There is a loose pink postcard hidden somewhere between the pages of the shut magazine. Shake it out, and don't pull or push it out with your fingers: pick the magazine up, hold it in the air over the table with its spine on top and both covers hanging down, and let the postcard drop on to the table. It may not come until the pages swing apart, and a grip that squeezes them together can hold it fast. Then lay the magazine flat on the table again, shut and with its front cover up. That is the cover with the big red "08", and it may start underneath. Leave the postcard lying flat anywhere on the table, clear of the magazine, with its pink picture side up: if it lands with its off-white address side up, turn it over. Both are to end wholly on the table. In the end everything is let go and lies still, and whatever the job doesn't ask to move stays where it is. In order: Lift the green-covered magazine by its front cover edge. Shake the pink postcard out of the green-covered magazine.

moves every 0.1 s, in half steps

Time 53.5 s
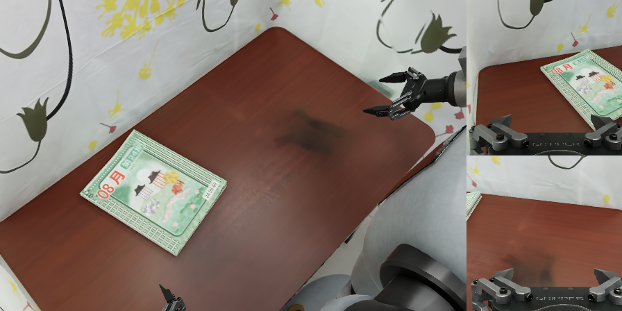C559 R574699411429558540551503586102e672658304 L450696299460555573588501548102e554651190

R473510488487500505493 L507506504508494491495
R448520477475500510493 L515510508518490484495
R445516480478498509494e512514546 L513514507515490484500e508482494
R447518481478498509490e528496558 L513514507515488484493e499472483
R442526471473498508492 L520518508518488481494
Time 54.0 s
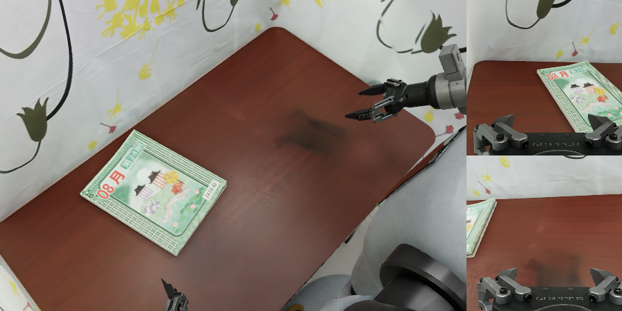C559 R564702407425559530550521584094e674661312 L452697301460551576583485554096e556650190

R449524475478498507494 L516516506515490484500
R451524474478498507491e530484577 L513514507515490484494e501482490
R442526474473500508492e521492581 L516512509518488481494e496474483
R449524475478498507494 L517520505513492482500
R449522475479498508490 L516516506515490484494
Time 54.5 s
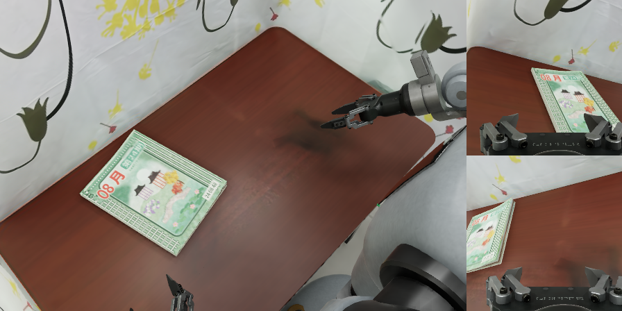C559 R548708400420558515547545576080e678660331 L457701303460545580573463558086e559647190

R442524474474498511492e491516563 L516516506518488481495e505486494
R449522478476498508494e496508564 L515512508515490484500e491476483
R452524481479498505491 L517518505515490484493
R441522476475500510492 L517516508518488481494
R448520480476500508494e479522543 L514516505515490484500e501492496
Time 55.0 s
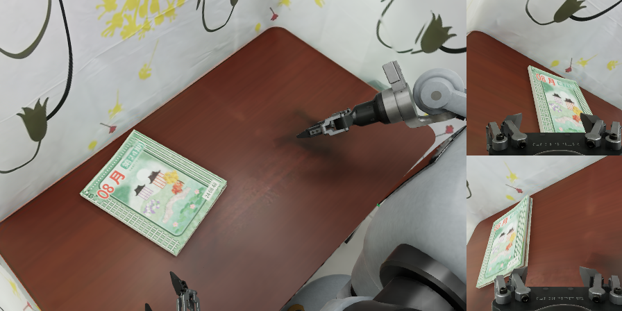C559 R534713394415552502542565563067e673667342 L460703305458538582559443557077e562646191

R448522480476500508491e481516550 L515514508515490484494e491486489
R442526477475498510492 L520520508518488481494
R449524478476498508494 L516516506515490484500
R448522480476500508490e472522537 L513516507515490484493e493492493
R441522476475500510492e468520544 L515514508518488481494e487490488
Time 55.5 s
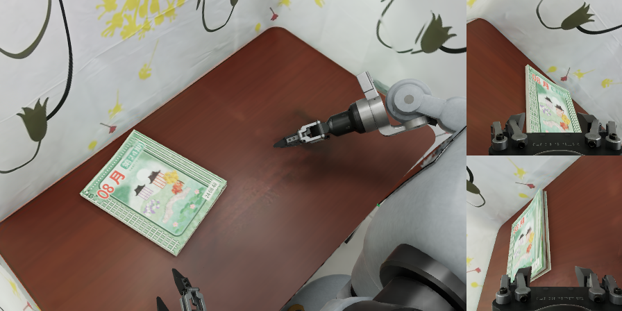C559 R520718388411544491535581547055e666673351 L464706307455532583544427552068e562645190

R452526478479498505494 L520518505513492482500
R448524480476500508491 L517516505516490482494
R441524476474500511492e459526530 L517516508519486479495e497498497
R451522480478500507494e472510542 L515516508515490484500e481492488
R457528482485498502494 L519518509516490482493
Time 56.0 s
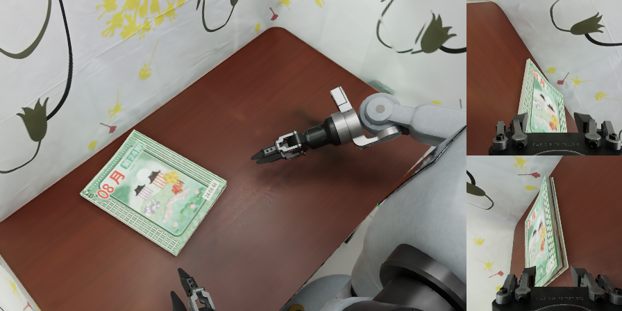C559 R509722383408535483529591531045e658678357 L467709309452527583529415545062e561644189

R448528482485500505495 L520518510520486478494
R463518485487500505500e474508528 L516514506514490485500e485498492
R470518491e483496542 L513514507514490485494e475496486
R471524496 L522518509519490479494
R476518491 L517516508514492485500
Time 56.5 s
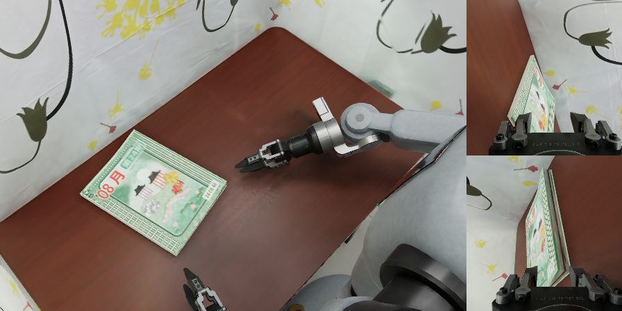C559 R498728380407532480527593524041e650681363 L472712312447522582509405531051e561646190

R478516494e486496530 L512512505511492488493e486502495
R479516497e488492540 L510508507515490487495e477502490
R484516494 L516514506512494487500
R486512495 L512512505509496490500
R490508499 L506506503505496494500
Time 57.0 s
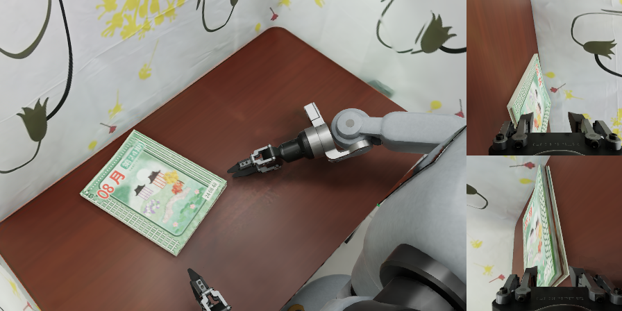C559 R494731379407532480527593524041e647681368 L474714313444519580498402522046e560647190

R494502500e498488528 L507506504507496493494e478500491
Re503484535 L507508504508494491494e473500488
L512510505508496491500
L512508505509494490500
L510510504509494490500
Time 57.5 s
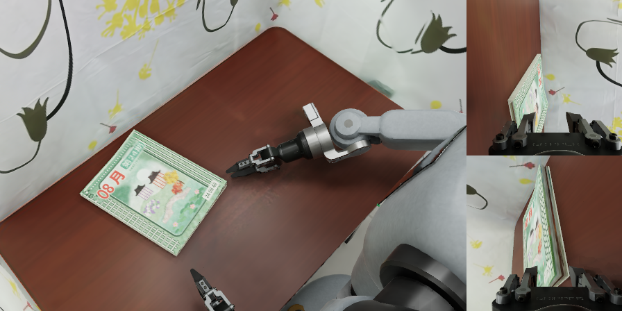C559 R494731379407532480527593524041e647680372 L475715314441518579490402515041e558648190

Re502488521 L509506505507496493500e483504495
Re502488521 L504504501e477500490
L503502503
hold
hold
hold
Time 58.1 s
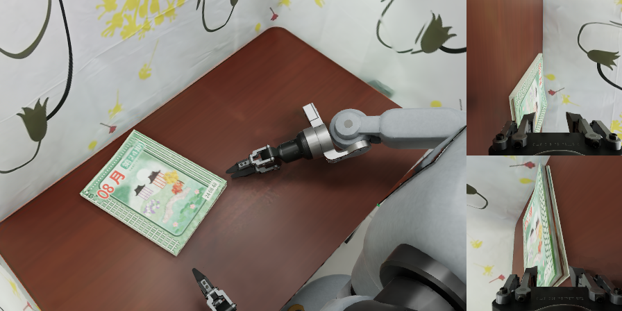C559 R494731379407532480527593524041e647678374 L476716314440517578487402512041e556648189

hold
hold
hold
hold
R480504492
R458508483499502501500
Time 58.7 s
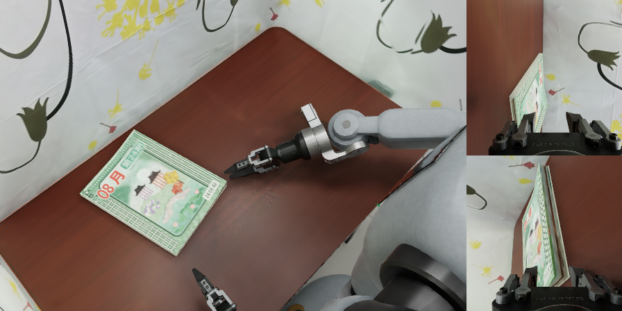C559 R491732378407532481527593524041e645679374 L476716314440517578487402512041e555648189

R447504481
R450504484 Le481496491
R453502492 Le478496491
R459502492
R479504497500500500484e481502512
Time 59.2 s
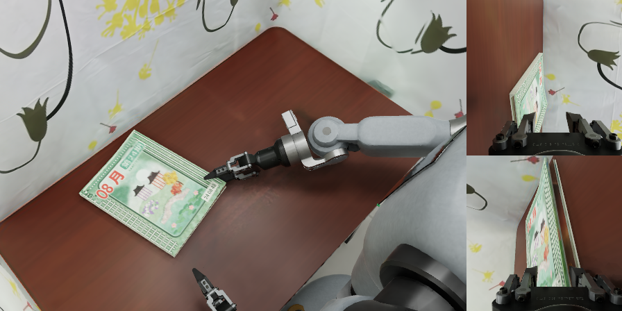C559 R480732375407531481526594523039e636684372 L476716314440517578487402511041e553648188

R494504500500500500484e494494516
R503508503501498499475
R503506503501500499483
R504502501499500499479 L494506503
R506500497497502500486 L489512509e480514501
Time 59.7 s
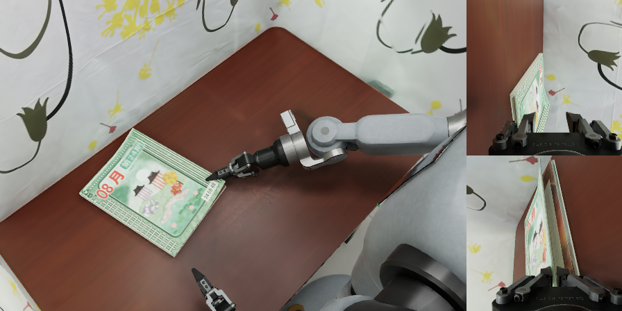C559 R480733375407531481527594523006e636683374 L476717315440517578487402511041e552649189

R512482484493506499494 L486516512e479520505
R516468474487510496500 L486516512
R509472478493506499500 L492510506
R508474480494506500500 L495510506
R511474483491508498496 L493512507
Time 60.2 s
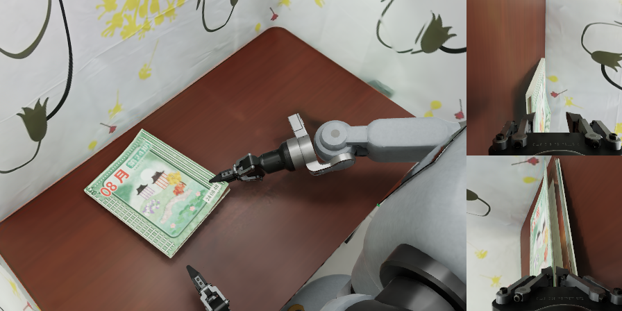C559 R483727371406532485530595514005e641683371 L473720317440517578487402511041e550653190

R512474478491506498496 L493510507
R507482487 L496506504
R504486490496504499496 L497506503
R505486491496504499496 L497506503
R507486490496504499496 L497506503
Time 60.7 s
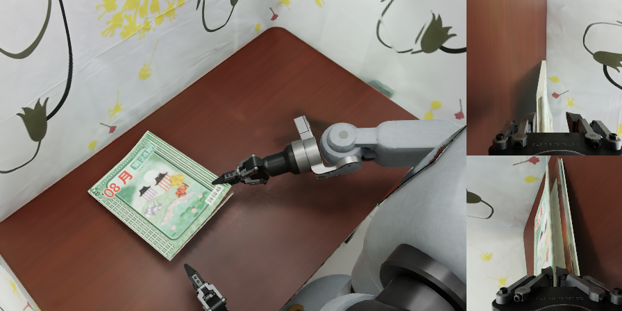C559 R484723368406532487531595508005e644683368 L472721318440517578487402511041e549655191

R505488491 L497506503
R504490493497502500496 L497506503
R504490493497502500496 L497504503
R504492493496504499496 L497504503
R504490493 L497504503
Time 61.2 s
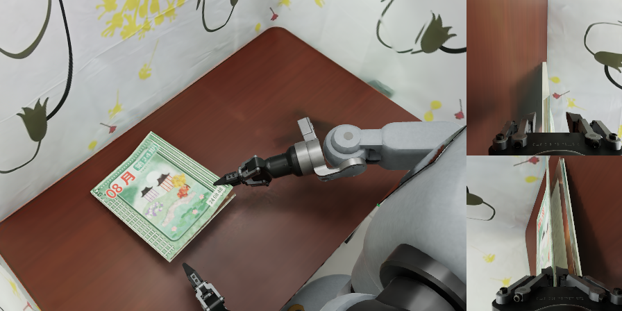C559 R485721366406533489532595505005e645683366 L471722319440517578487402511041e548656191

R503494497 L499504501
R501496499
hold
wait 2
L477508517499502499500
L455516532499506499500
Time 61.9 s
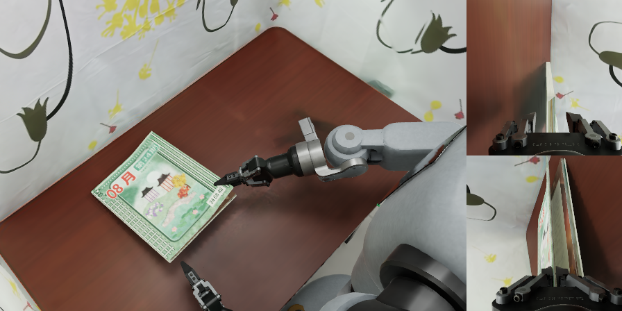C559 R485720366406532489532595505005e646683366 L470724320441519579485402512041e547658192

L446512538
L453514530
L474508517
L478506515500500500492
L477508519499502499492
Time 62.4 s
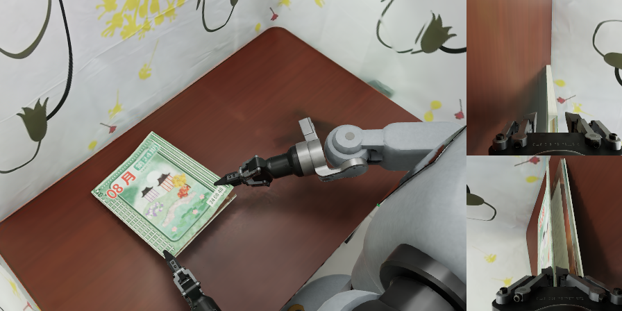C559 R485720366406532489532595504005e646683366 L459726328443518580486402513037e540666197

L475504521500502500494
L486502509e502514513
L489504506499498501495e505512513
L485504508499498501495
L486502512
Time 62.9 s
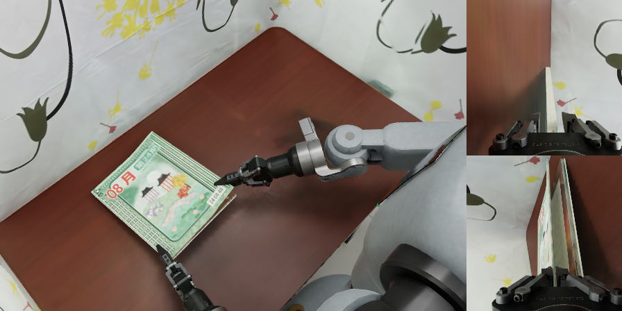C559 R485720366406532489532595504005e646683366 L456727331443518580486402513029e539669200

L492502509
L490502507
L490502507
L490504507
L495504506
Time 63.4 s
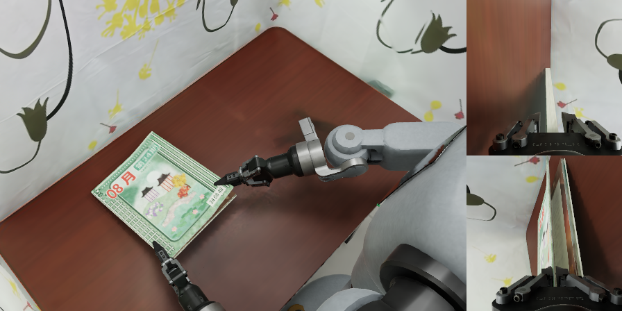C559 R485720366406532489532595504005e646683366 L454727333443518580486402513029e537671201

L497502503500500500472
L500500500500500500472
L499500499500500500483
L499500499500500500488
L500500500500500500488
L500500500500500500488
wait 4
R500500500500500500526
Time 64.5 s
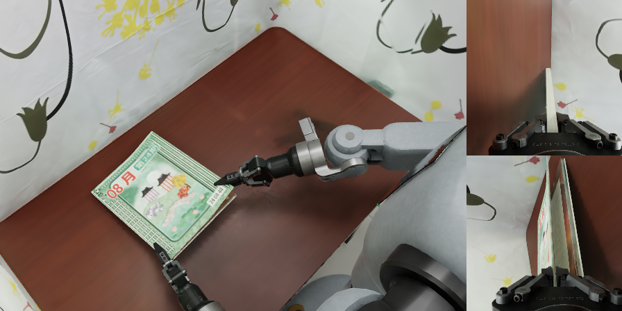C559 R485720366406532489532595504007e646683366 L453728334443518580486402513013e537671202

R500500500500500500526
R500500500500500500521
R500500500500500500507
hold
hold
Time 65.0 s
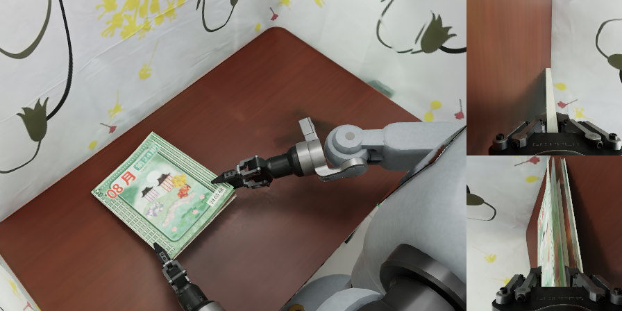C559 R485720366406532489532595504030e646682366 L453728334443518580486402513013e537671202

hold
hold
R527490503
R556480507
R568480511503502500500
R571482511504504501500
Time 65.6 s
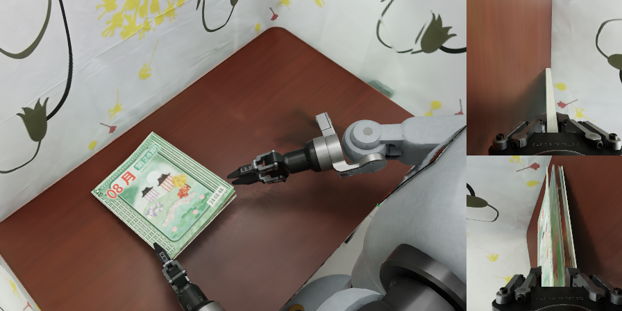C559 R496717368406532490532595505030e655676367 L453728334443518580486402513013e537671202

R554490506504504501500
R554496509507506498508e550466484 L503492500496502510490
R563494511508510500508e556458481 L506484503492502520490
R573496512510512501506 L509478505490502523490
R544500505506506500500 L507484507496502513490
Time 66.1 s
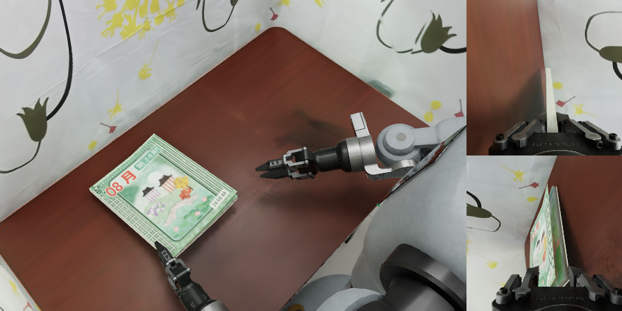C559 R510715371405532499532594509037e668666364 L454726334442516579498402519013e536671201

R544500505506504500506 L507482507496502513490
R559494516510508501506 L507480507492502520490
R574500514510510498505 L509476508493502523490
R547500505507506498500e531464487 L506484505495502514490
R545500504507506498507e528466485 L509482505495502514490
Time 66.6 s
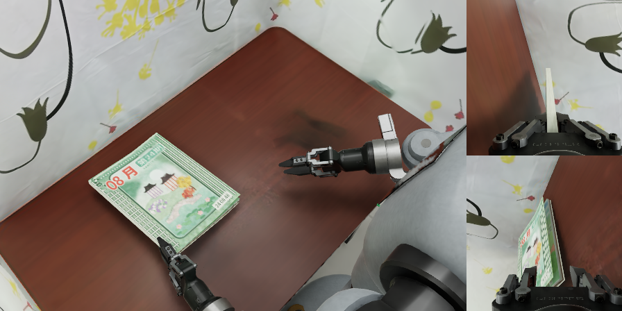C559 R525715374406532508533593514044e678654363 L455722335441512580513404525013e536670201

R559496513508510500506 L509478505492502520490
R573500512510510498500 L512476508491502522490
R546500506506506500500 L506482505495502514490
R546502506506506500507 L509476511493502513490
R560498514510510501507 L513468515488500516490e508496497
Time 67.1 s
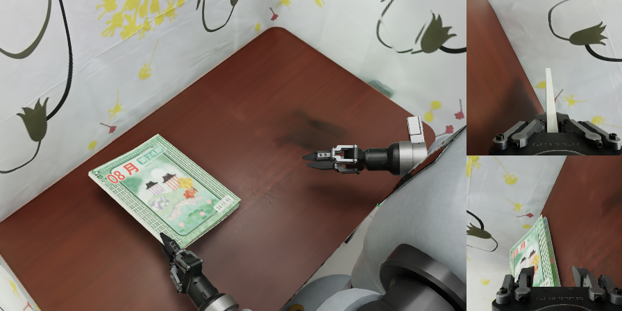C559 R539714378407530519534592518052e685642362 L457718336440510579529410533013e535670200

R573502512510510498505 L518458519487500518490e511496497
R547504505506506497500 L512468514493500510490
R548502506507506498506e515468484 L512466514493500510490
R561496513510510501506e519460479 L516464518485500516490
R573504515510512498500 L519452523484502518490
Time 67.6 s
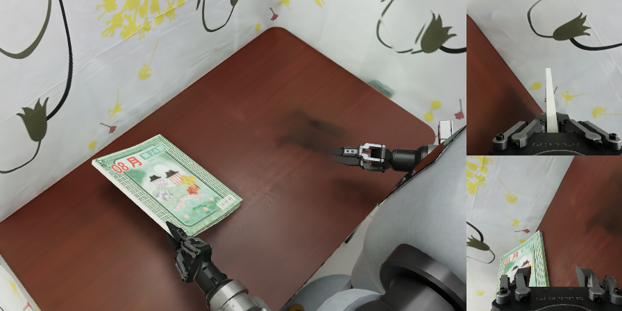C559 R554713381409528529535591523059e689632361 L461711340439513578540420545013e536669199

R549506509506506497500 L512464516492502509490
R520506502 L517458523489504515490
L524448533480508522490
L526434548481516523490
L522432553484522523490e462506503
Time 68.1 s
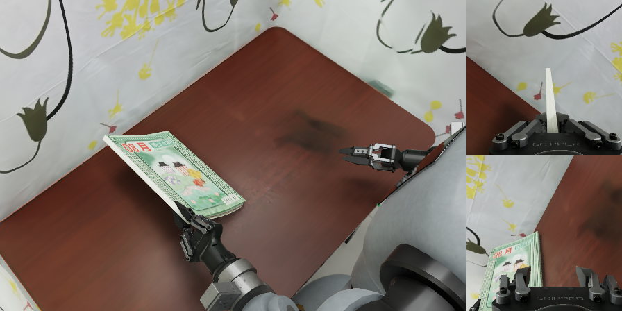C559 R558713381409529531537590524059e690628360 L466701347443516581556436553013e531669199

L524438554485526522490e455508508
L522440553487526523490
L524444554490526523490
L535452556494528519490
L526466537498518511490
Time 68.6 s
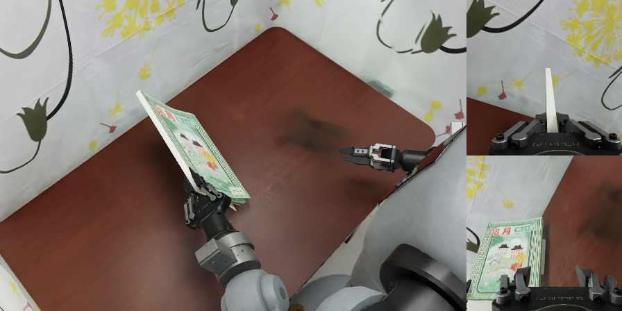C559 R558714381409529531537590524059e690628360 L473691360460518590577454543013e518671201

L527470538498520511490
L539470549496528513490
L529468540499520510490
L531470540499520510490e469514525
L542470549496528513490
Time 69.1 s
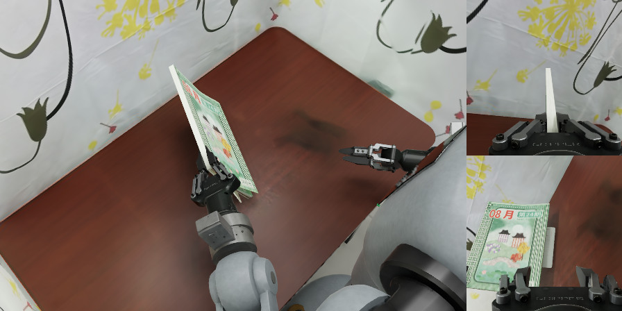C559 R558714381409529531537590524059e690628360 L482686371478519596589463527013e507673207

L527472538500522511490
L531472534499518513490
L547474540495520517490
L537468531501516514490
L542468522501512517490
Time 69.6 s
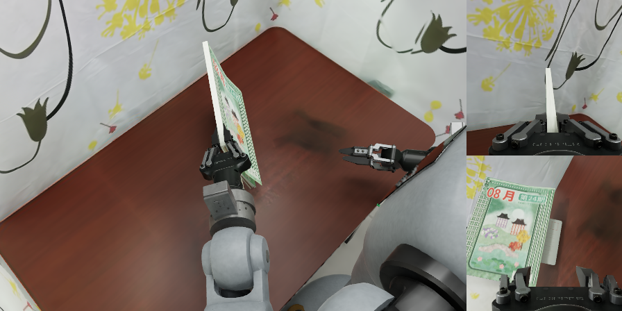C559 R558714381409529531537590524059e690628360 L490680379491520598596476513013e498676214

L550472519498510523490
L553462519501508520490
L530472511502504510490
L524476509503504508490
L524480509500504511490
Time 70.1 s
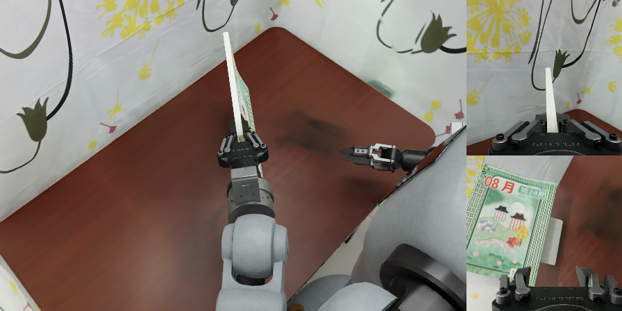C559 R558714381409529531537590524059e690628360 L499676382494521597599490509013e495677219

L530480509502504510490
L523478507503502508490
L519482506502502507490e479498514
L516482506502502504490e475496512
L514486505502502504490
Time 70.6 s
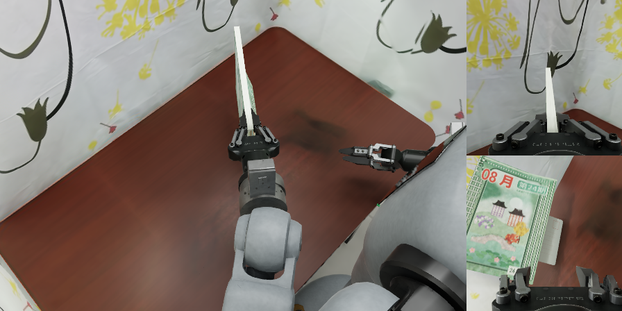C559 R558714381409529531537590524059e690628360 L504674384494521598600497507013e492678222

L514488502502502504490
L513486504500502506490
L512484505
L509484505503500503490e478492509
L504490501e478490504
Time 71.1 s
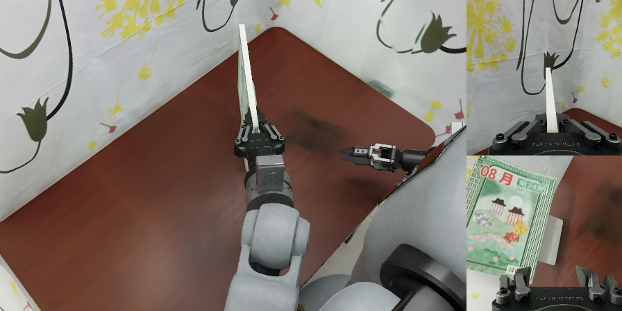C559 R558714381409529531537590524059e690628360 L506673384494522597600500506013e489678224

L504492501
L504492501
L501490501
L501490501
L501494501
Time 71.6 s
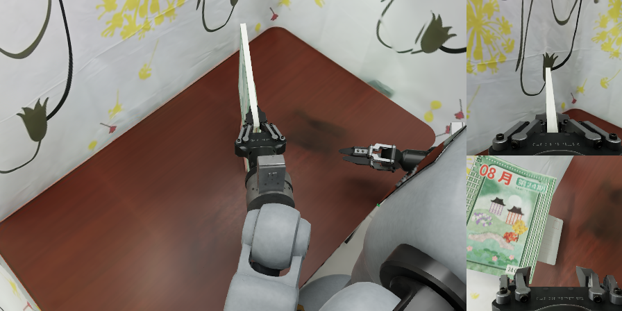C559 R558714381409529531537590524059e690628360 L506672384494521598600500506013e488677224

hold
hold
hold
hold
L531496499502510504490
L561494496500520508490
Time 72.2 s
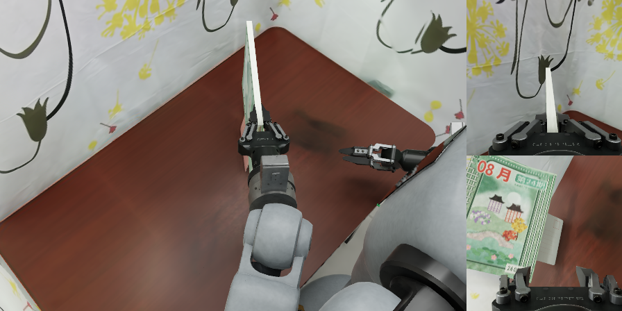C559 R558714381409529531537590524059e690628360 L510671384498520598600502501013e487677225

L555496496500516506490
L544494497500512506490
L545494495499512507490e475490512
L544492497500512506490e471488514
L532494497500510506490
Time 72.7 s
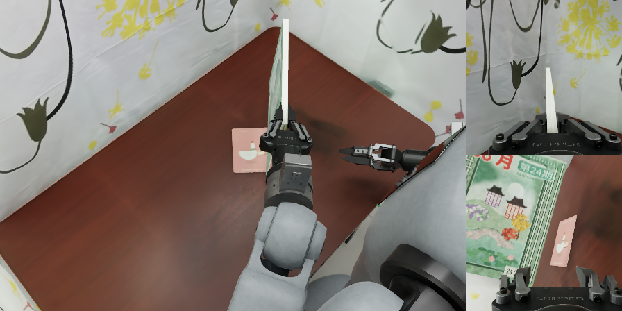C559 R558714381409529531537590524059e690628360 L521669384507520598599507491013e483675227

L525494496499508504490
L520492496500506503490
L517492496500506503490
L514496497e479488508
L511496497499504501490e476486508
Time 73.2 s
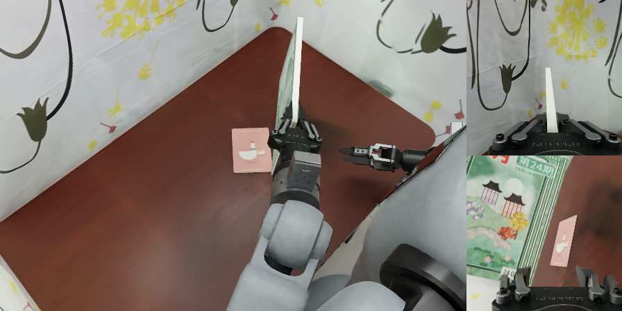C559 R558714381409529531537590524059e690628360 L526667383512520597598510486013e480674229

L513496495
L511496497500504500490
L511496497
L506500500e483490506
L503502500e483490506
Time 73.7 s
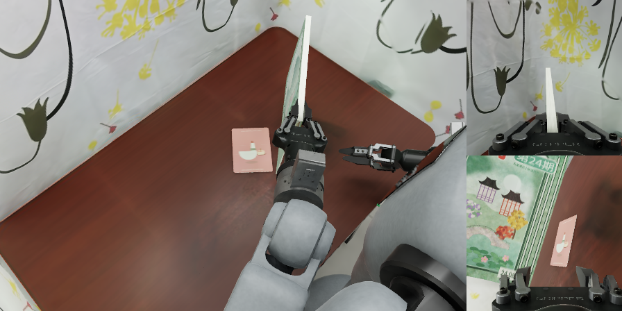C559 R558714381409529531537590524059e690628360 L529666383514520597598510484013e477673231

hold
L500504497
L499504499
L499504499
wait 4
L479512481501490493490
